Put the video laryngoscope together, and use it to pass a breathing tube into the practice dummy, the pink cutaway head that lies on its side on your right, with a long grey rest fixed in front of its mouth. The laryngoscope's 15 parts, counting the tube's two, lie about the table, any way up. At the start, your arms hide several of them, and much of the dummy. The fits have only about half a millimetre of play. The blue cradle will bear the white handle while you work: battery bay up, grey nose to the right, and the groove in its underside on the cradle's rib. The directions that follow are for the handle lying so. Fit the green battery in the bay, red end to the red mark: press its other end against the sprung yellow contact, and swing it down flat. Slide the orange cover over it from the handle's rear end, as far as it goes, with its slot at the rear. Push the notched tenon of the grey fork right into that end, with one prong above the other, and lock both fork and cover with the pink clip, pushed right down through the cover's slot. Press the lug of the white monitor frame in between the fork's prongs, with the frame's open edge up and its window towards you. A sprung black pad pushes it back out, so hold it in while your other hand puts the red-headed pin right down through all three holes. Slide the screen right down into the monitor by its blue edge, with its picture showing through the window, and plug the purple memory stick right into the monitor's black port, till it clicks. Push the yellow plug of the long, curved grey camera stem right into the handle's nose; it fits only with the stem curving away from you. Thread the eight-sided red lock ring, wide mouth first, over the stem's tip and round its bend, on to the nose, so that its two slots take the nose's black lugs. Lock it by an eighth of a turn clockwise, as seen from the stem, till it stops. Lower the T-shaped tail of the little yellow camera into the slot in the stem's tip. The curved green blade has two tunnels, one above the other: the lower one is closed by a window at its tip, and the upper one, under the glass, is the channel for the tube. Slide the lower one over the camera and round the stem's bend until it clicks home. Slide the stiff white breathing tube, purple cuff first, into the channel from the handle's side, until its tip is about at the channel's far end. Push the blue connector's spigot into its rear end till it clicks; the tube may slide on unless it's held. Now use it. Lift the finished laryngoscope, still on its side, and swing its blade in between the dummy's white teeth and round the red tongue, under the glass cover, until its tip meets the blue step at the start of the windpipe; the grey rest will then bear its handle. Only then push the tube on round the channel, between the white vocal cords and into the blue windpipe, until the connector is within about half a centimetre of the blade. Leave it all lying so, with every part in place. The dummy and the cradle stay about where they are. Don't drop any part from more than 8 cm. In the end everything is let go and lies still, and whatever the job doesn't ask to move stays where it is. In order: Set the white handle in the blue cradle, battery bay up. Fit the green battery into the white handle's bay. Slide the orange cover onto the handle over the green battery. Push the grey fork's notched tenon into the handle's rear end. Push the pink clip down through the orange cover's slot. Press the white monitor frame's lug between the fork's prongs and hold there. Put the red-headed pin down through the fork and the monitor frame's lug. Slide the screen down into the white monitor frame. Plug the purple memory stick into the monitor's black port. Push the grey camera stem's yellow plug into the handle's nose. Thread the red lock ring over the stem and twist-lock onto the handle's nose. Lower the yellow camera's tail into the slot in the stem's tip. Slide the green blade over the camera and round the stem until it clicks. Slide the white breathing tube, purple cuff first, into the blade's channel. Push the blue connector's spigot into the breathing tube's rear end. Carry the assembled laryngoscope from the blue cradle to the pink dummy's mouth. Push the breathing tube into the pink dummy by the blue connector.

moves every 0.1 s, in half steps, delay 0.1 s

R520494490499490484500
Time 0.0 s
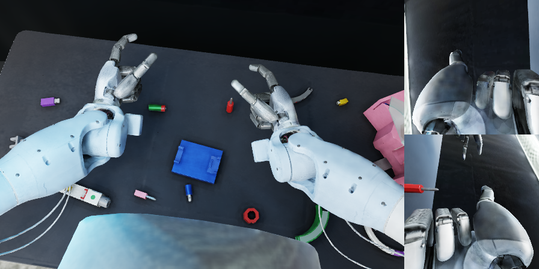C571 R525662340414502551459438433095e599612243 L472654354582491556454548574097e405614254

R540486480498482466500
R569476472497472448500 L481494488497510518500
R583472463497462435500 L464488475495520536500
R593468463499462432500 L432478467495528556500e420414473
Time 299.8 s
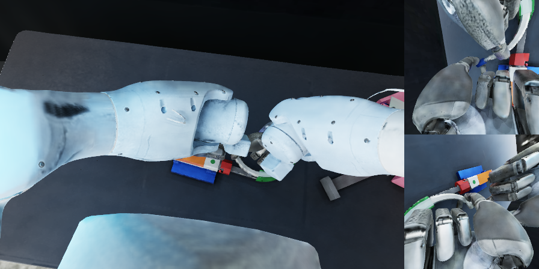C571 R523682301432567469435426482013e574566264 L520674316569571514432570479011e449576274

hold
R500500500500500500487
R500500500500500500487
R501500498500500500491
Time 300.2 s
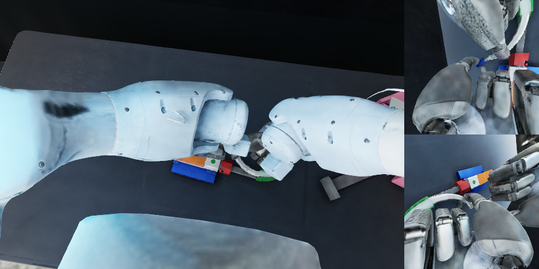C571 R523682301432567469435426481011e574566264 L520674316569571514432570479011e449576274

R500500500500500500491
R500500500500500500491
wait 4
R502500497504496501491
R505498494509490502491
R507498488509482502491
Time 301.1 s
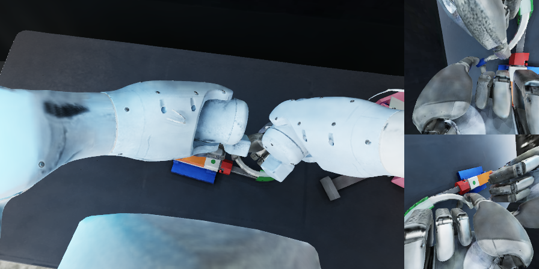C571 R523682301433567469436426478011e574566264 L520674316569571514432570479011e449576274

R509498484509478502491e490484500
R509498484506474502491e487486500
R509498484503472500491
R510500487500476500491
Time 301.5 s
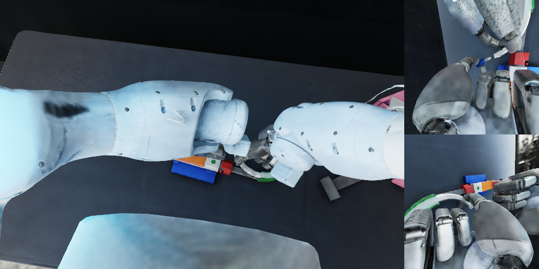C571 R525682298437568463441427465011e573564264 L520674316569571514432570479011e449576274

R508500489500478500491
R506500492500484500491
R504500495500490500491
hold
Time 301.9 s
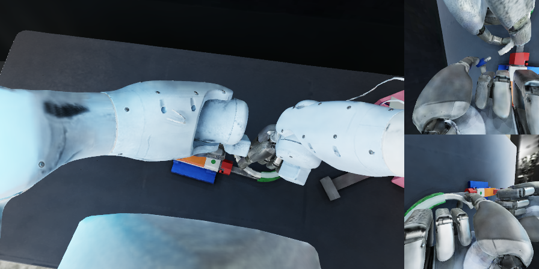C571 R526682296444568453448427456011e572563264 L520674316569571514432570479011e449576274

hold
hold
hold
L500508497500496500491
L498518493500492500491
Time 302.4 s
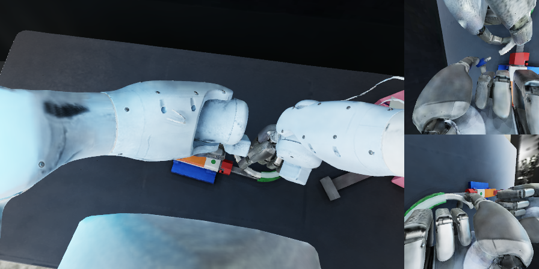C571 R527682296445568452448427455011e572563264 L520674316569571514432570478011e449576274

L497530488499488502491
L498536486499484504491e521514498
L499522492500490503491e521500498
hold
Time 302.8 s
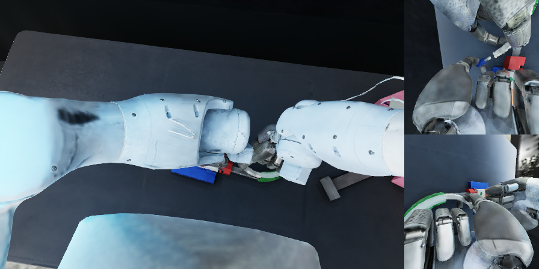C571 R527682296445568452448427455011e572563264 L520680313566572520433569472011e451580274

hold
hold
hold
L503498492
L506498485
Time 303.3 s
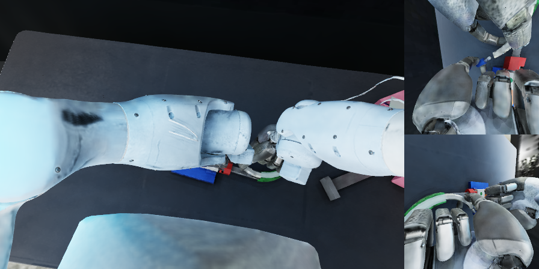C571 R527682296445568452448427455011e572563264 L520680313566572521433569472011e451579274

L505500486
L503500490
L500500493e511484498
Le511484498
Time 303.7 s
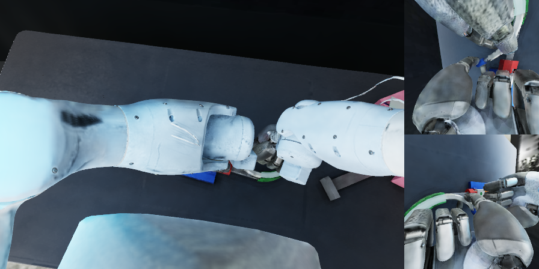C571 R527682296445568452448427455011e572563264 L521679311566572521433569472011e451579274

hold
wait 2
L502500497
L503500492
L503500490
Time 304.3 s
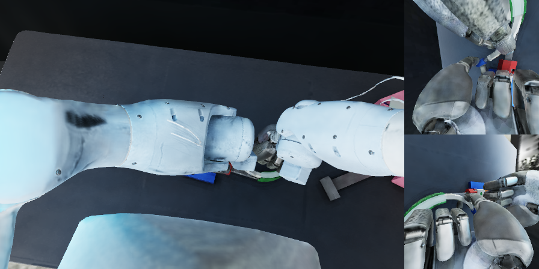C571 R527682295445568452448427455011e572563264 L521679310566572521433569472011e453578274

L503500490
L502500491e510488497
L502500491e512484497
L502500494
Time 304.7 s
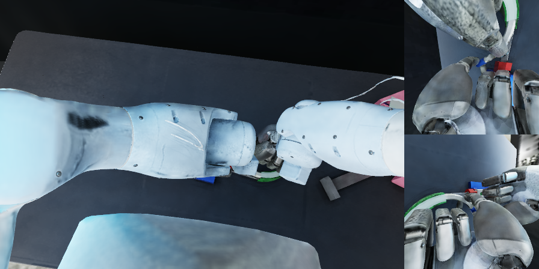C571 R527682295445568452448427455011e572563264 L521679308566572521433569472011e453577274

hold
hold
hold
R500500500500500500515
R500500500500500500515
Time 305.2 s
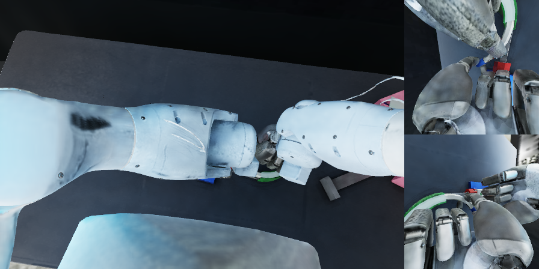C571 R527682295445568452448427455011e572563264 L521679308566572521433569472011e454576274

R500500500500500500511
hold
hold
hold
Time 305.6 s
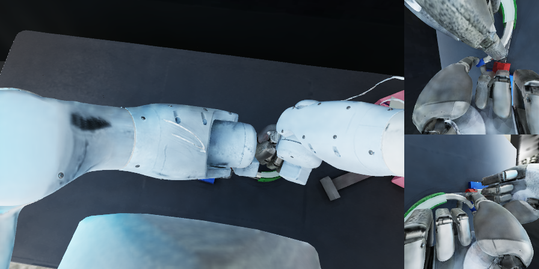C571 R527682295445568452448427455021e572563264 L521679307566572521433569472011e454576274

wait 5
R510488507
R518478516
R527468518506494499500
R532460517511488498500
R528464503525476496500
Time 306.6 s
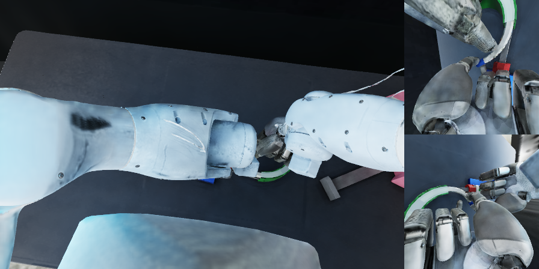C571 R531676299447570453450429451021e573559262 L521679307566572521433569472011e454576274

R521472488536464495500
R520482483540460493505
R520490483542460494505
R519498482542460494506
